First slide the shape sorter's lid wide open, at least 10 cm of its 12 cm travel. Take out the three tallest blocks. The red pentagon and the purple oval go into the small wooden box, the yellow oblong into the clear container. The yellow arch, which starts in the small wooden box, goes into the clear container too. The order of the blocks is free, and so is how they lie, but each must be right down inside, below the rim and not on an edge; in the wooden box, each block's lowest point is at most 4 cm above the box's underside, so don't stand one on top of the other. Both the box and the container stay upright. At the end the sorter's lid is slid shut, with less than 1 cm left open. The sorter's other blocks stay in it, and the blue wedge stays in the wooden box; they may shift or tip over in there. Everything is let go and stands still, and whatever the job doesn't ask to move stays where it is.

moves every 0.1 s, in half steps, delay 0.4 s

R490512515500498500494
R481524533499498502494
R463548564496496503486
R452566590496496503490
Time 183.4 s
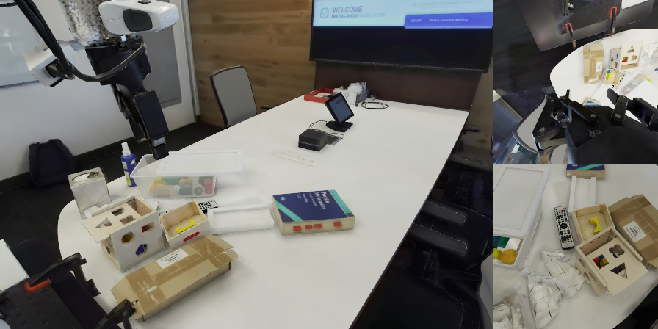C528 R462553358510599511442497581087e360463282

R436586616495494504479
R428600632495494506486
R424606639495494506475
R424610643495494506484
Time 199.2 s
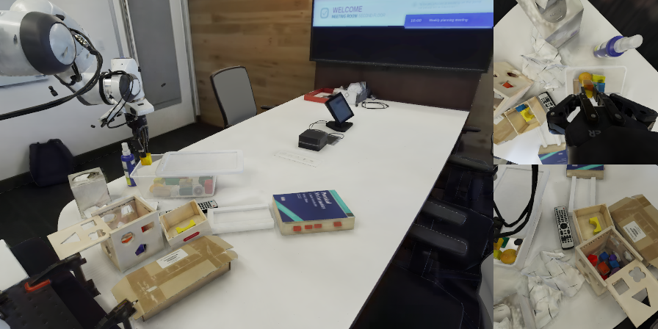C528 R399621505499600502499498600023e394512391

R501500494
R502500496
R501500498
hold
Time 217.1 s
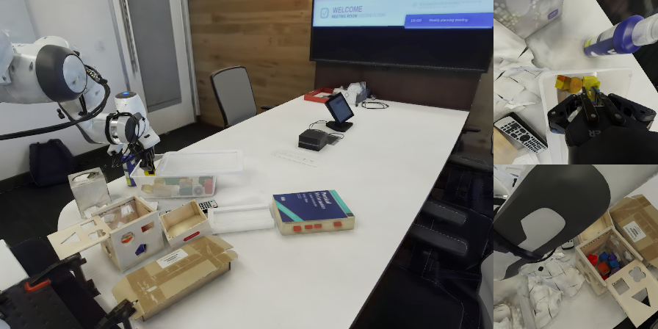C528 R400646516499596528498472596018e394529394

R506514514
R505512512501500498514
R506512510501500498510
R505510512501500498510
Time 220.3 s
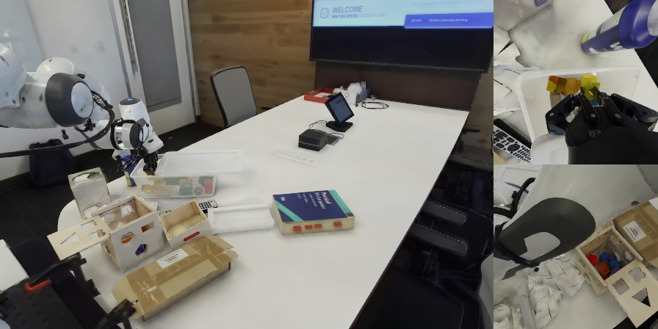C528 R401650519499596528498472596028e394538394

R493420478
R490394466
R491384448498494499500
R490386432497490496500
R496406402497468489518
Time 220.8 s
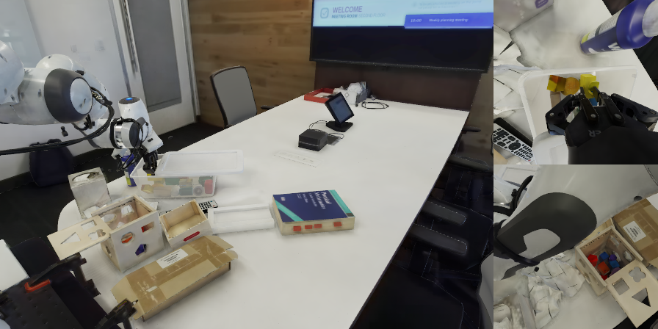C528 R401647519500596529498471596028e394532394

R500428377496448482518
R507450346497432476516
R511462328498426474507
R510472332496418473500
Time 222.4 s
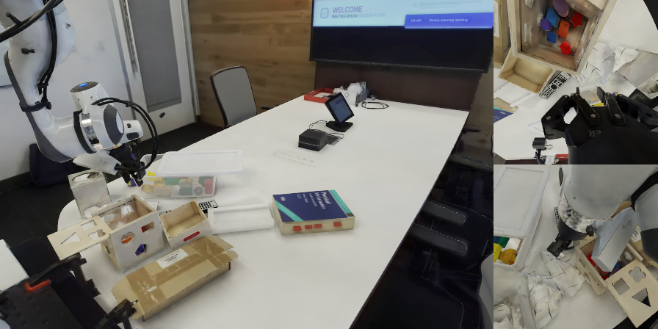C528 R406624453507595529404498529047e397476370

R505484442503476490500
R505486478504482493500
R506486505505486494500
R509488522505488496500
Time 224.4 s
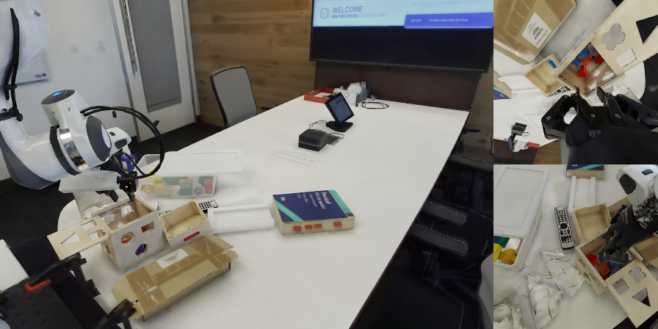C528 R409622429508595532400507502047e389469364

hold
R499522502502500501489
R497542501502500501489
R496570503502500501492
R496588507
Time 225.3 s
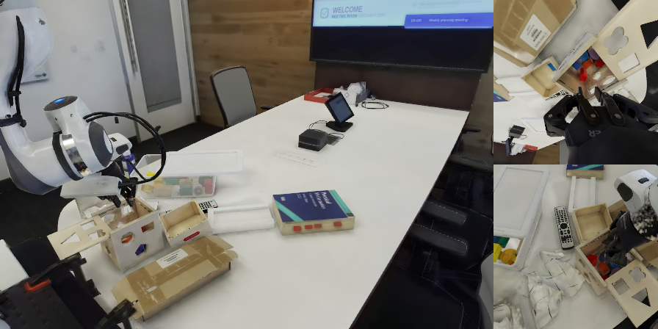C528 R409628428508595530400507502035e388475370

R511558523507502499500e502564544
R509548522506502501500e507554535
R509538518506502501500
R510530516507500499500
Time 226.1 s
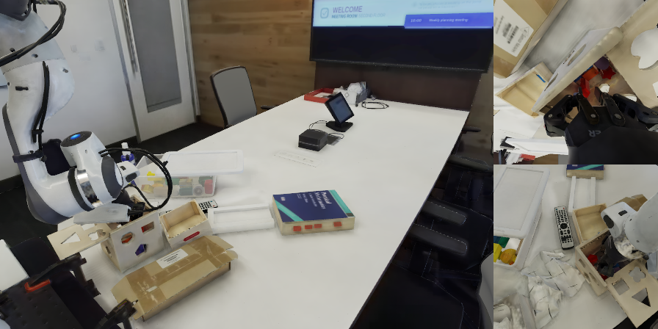C528 R410649431508595529400507502035e386493384

R506500505507500499500
R504498505505500498500
R504496505505498498500
R504496505505498498500
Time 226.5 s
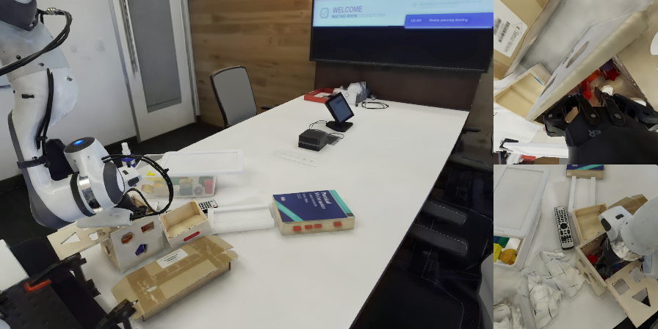C528 R410651432507595529400507503035e387496385

R504496502
R503496499
R502498496
R500498496
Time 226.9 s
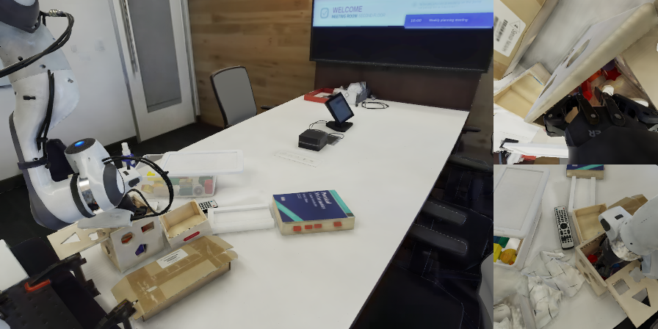C528 R410651432508595530400507503035e387496386

R499496497
hold
hold
hold
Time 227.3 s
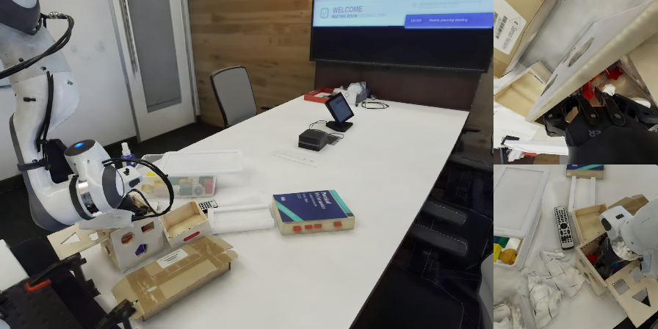C528 R410651432508594532400508502035e387497386

hold
hold
hold
R500494500
R500492500
R500492500
R500494500
R500496500
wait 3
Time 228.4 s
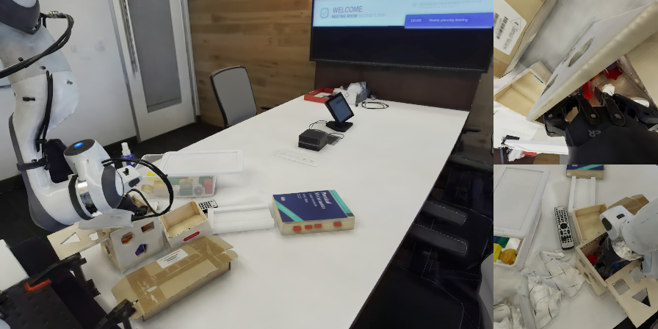C528 R410651433508594532400507503035e387497386

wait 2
R501502498
R501504498
R501504498
R501504498
R501504498498500499465
R500502500500500500465
R500502500500500500468
R499502502500500500472
R499502502500500500472
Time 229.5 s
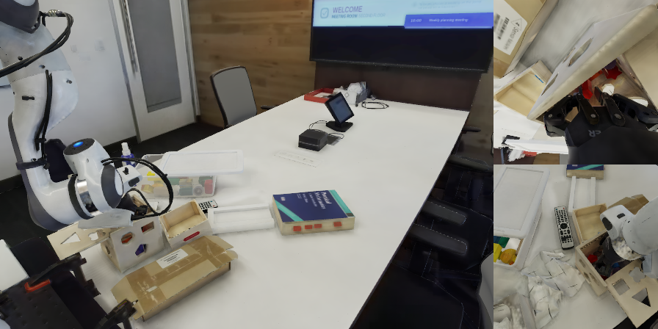C528 R410651432508595532400507503033e387496385

R499502502500500500472
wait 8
R497484496
R497468489
R494448486
R493432478
R489404474
R486382470
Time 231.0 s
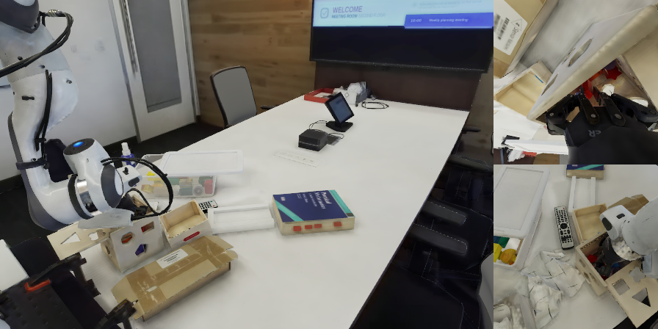C528 R410650432508594532400507502028e387495385

R490354472
R492330476
R503328477500498500490
R512334477500496500490
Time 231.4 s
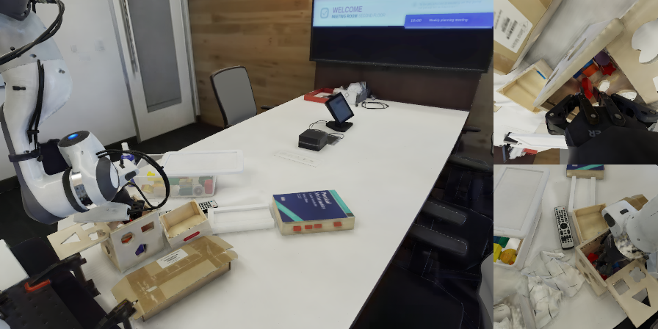C528 R409642432508594532400508503028e387487379

R537360476502486496490
R562382480504476493490
R601416487505460487490
R629444494506446480490
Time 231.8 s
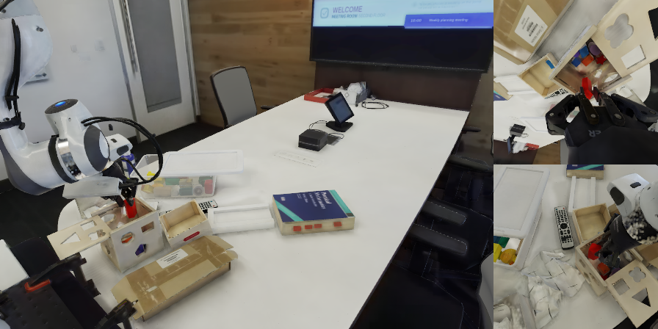C528 R409619432509594531400509502028e391469362

R648480501508436475490
R656510510508430471490
R635554517508444480490
R604592524507460490490e586586591
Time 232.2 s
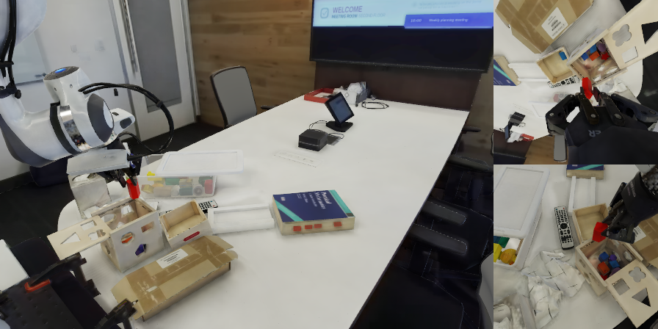C528 R419608430509594534402514487028e401462350

R571618528505474498490e574602610
R553630527506482501490
R538610526506488501490
R530586524506492501490
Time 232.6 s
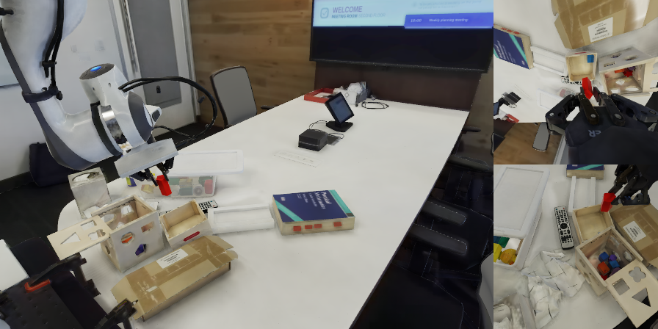C528 R443611429512592538413528460028e414467353

R517550524507494499490e526554542
R511522523509496500490
R503504520509498500490
R502496514508498502490
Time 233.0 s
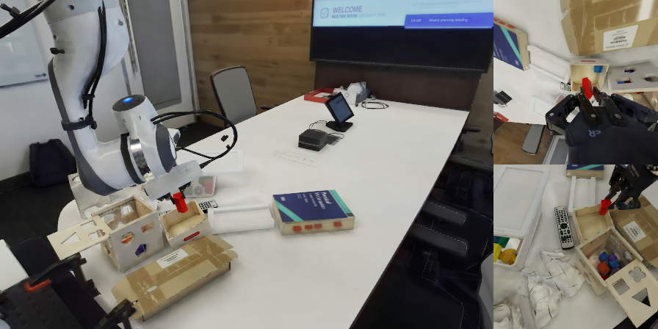C528 R449627430509592537415527454028e420477363

R502496510508500502490
R503496508508500502490
R501498507507500504490
hold
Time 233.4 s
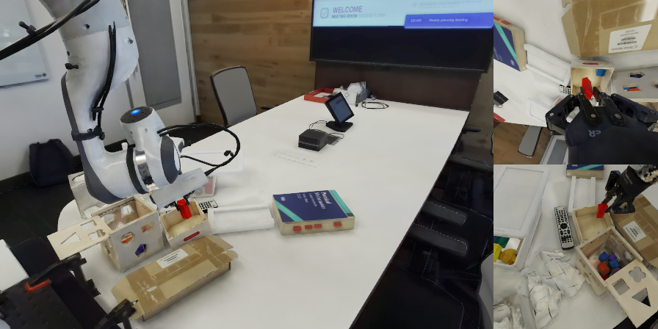C528 R450629432509592538416528453028e422480366

R497504501
hold
hold
hold
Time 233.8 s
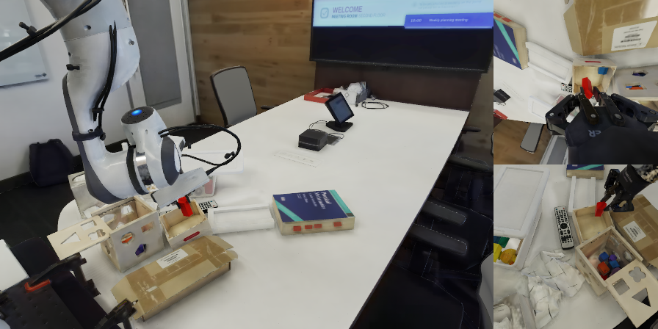C528 R450628433509591541416528454028e423481366

hold
hold
hold
hold
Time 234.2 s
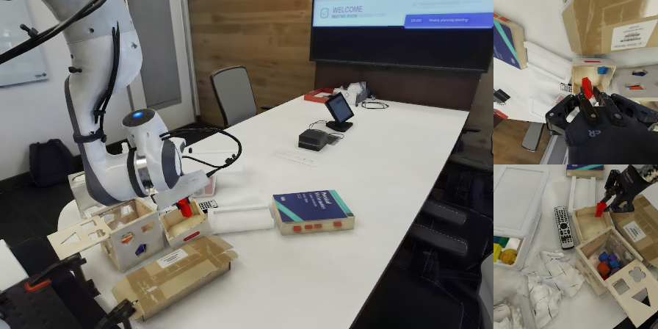C528 R450629433508591541416528454028e424481366

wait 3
R503520499
R504538500
R508562502499500497490
R511578505
R512576508
R511566510
R512552511
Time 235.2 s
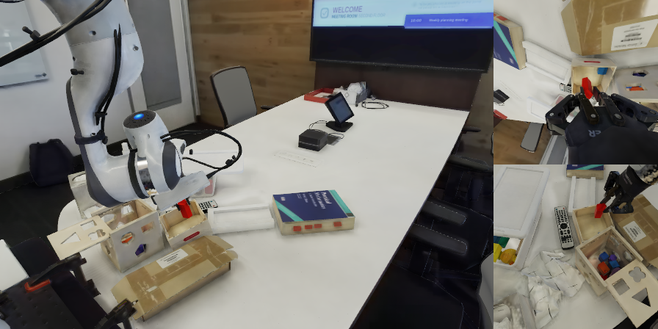C528 R450632433508591541416528454028e424484368

R515540510e513538518
R516532508e514530512
R513528509
R508518506
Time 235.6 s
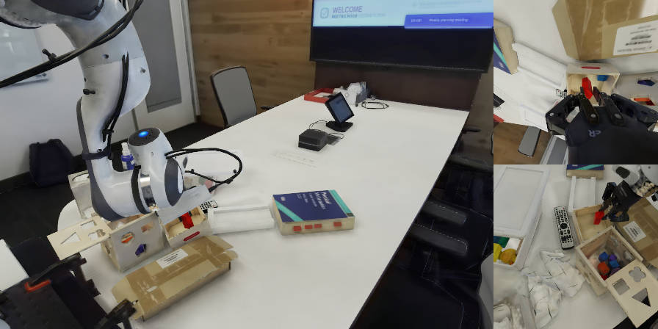C528 R450642433507591540416527454028e425492374

R509510505
R507504504
R505500503
R505498503503502499514
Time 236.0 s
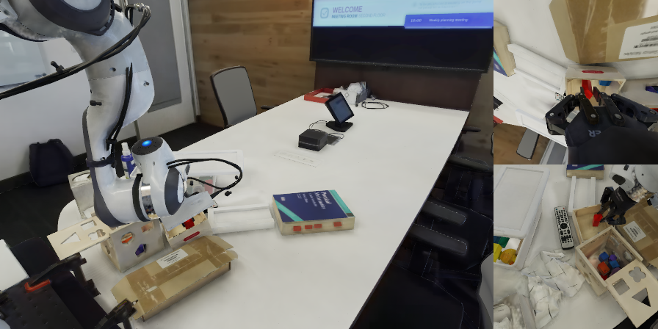C528 R452647434508591540416528453028e426496376

R504498502503502499510
R502500501503502499510
hold
R499502497
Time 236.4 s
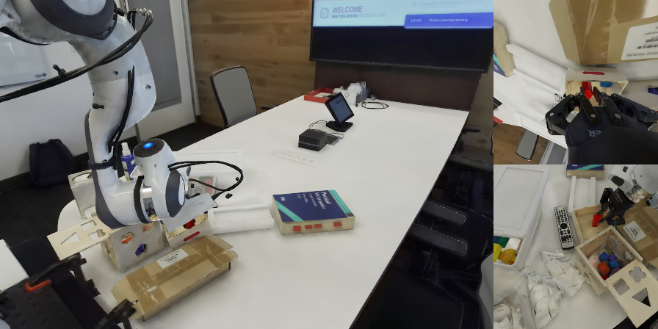C528 R452647434509591541416529454031e426497376

R498500495
R497500496
R499498497
hold
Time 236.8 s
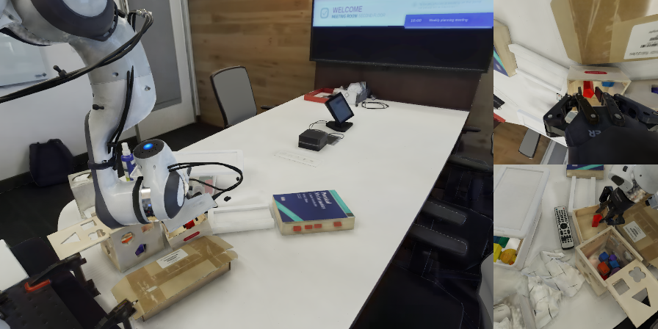C528 R453647435509590541416530455038e426497376

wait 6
R495474497
R491452495
R488416492
R483386489
R474386485493512501500
R467396476485524503500
R460420473478542507489e425394444
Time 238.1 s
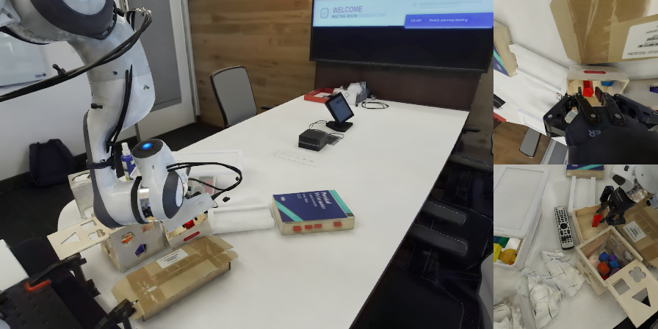C528 R452644434510590542416530455038e425494374

R455436475475556510489
R444452474474566511492
R435458473474570511500
R436466472472576510500
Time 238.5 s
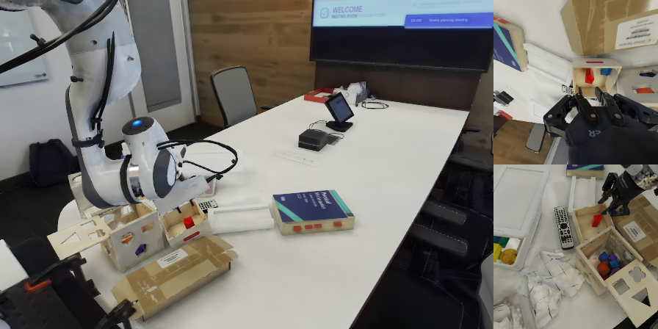C528 R450629433513592538411528464031e418481368

R439470471470582510500
R447474475470586510500
R456478480471588508500
R463480485471588508500
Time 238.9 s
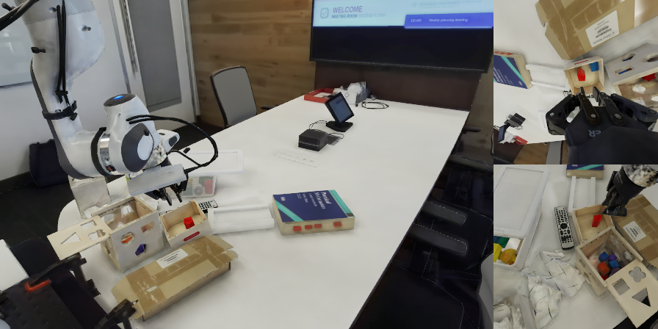C528 R443625431518596523403521489027e407473365

R467484490472590506500
R465486493470590505500
R462488494470590505500
R461492498470588505500
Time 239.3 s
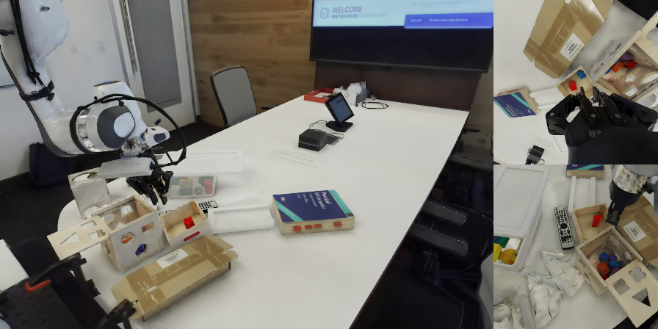C528 R434623426517599501405516526027e396469363

R462496499469588504500
R464500500467588503500
R466502501466588505500
R468504501466588505500
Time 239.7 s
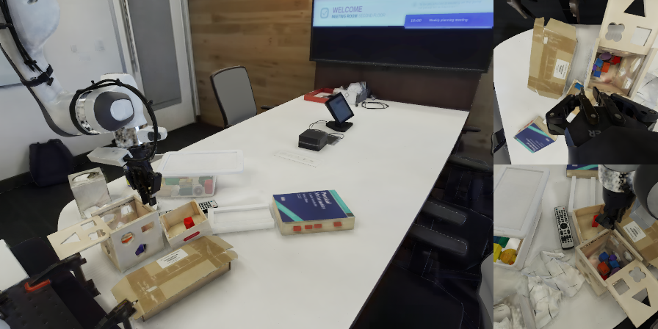C528 R426621423505598479426517565027e392469364

R471504503466588505500
R454502497470578502500
R433502490472568502500
R429500489475554501500
